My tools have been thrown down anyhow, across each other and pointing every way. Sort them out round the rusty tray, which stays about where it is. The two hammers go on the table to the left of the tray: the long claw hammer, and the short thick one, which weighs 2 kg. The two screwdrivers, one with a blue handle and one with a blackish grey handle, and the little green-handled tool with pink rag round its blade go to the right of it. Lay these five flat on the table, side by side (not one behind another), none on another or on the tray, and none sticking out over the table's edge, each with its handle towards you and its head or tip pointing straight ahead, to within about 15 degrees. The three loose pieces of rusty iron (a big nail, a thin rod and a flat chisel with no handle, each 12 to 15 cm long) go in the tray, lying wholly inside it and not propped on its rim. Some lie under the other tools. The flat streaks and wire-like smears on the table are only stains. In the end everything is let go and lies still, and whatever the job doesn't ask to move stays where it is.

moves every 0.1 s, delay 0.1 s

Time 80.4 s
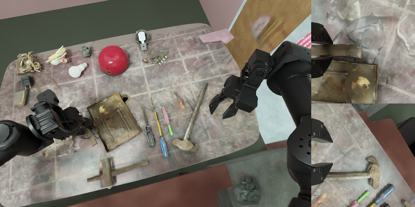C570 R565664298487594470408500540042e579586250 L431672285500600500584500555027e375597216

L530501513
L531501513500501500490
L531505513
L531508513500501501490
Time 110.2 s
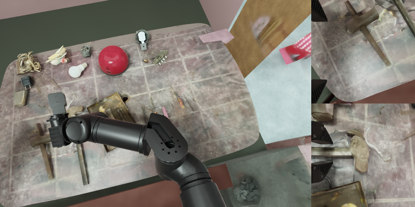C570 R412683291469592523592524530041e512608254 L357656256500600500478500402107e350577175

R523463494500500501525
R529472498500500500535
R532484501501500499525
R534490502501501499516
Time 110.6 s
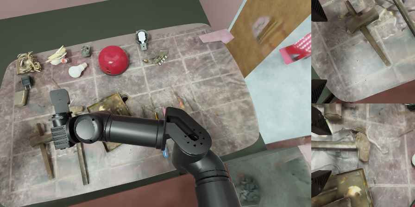C570 R423672289470592524593522530078e523606257 L357656256500600500478500402107e350577175

R521493500500501500506
R522494500500500499520
R529493500500500499518
R536493503500501499515
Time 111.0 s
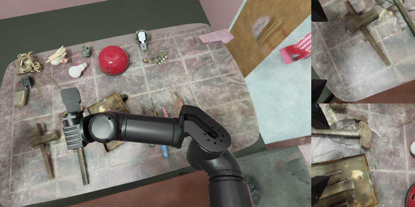C570 R434670290472593525593520530097e534606259 L357656256500600500478500402107e350577175

R523495501500501499507
R522494501
R529493500500500499500
R537493503
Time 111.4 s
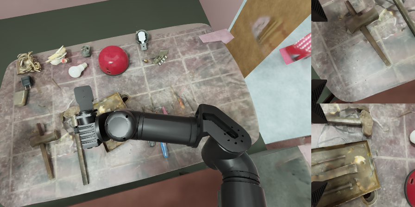C570 R445668291474593525594518529108e544606259 L357656256500600500478500402107e350577175

R522494500500500499500
R523494501500501499500
R529493500500500499500
R536492503500501498500
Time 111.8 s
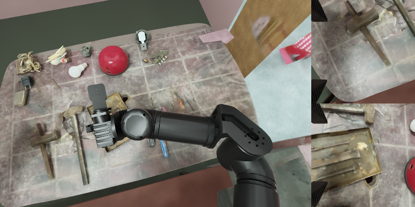C570 R457666291476594525594516529108e554604258 L357656256500600500478500402107e350577175

R523494501e519488498
R522493502501501499500e520487497
R530492502
R536492503501501498500
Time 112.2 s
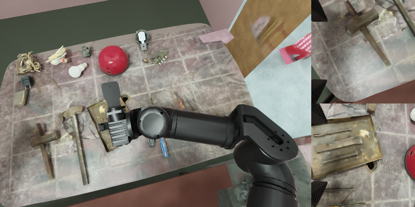C570 R469664292479594526595514528108e563600256 L357656256500600500478500402107e350577175

R524494502
R523493501
R529492501500500499500
R535491503501501498500
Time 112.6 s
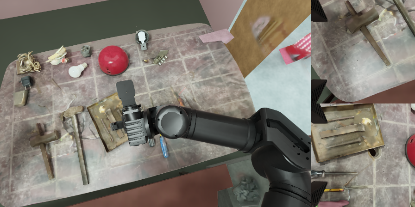C570 R481662292481595526596512527108e572597253 L357656256500600500478500402107e350577175

R522493502
R523493502500501499500
R529492501
R535491503501501498500
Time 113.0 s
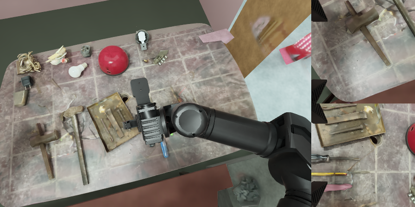C570 R493660293484595526596509526108e580594248 L357656256500600500478500402107e350577175

R523493502
R522493502
R530492501500500499500
R536491503501502498500
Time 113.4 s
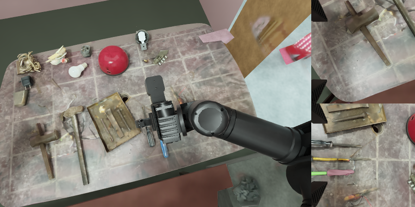C570 R504658293486595527596507526108e587591243 L357656256500600500478500402107e350577175

R522493502
R522493501
R529492501500500499500
R536491503501501498500
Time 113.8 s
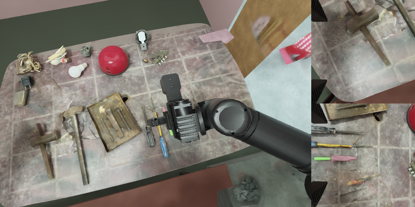C570 R516656294488595527597505525108e594588237 L357656256500600500478500402107e350577175

R523493503
R521494503501501499500
R521494502
R522494504501501499500
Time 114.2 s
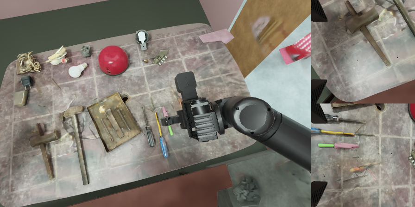C570 R527654294490596528597503525108e598586232 L357656256500600500478500402107e350577175

R518494503
R513495502
R508496502
R507497502501501499500
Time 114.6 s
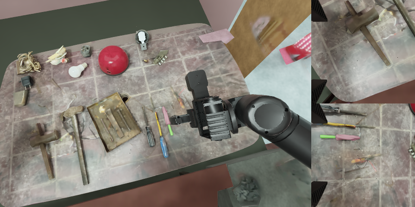C570 R533653295492596528597501524108e601584228 L357656256500600500478500402107e350577175

R507497502
R507497502
R507496502
R507496502
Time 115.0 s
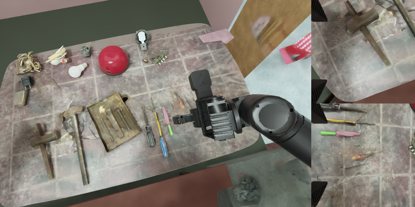C570 R536652295493596529597500524108e602584227 L357656256500600500478500402107e350577175

R507496502
R504497501
R501498501
R499498501
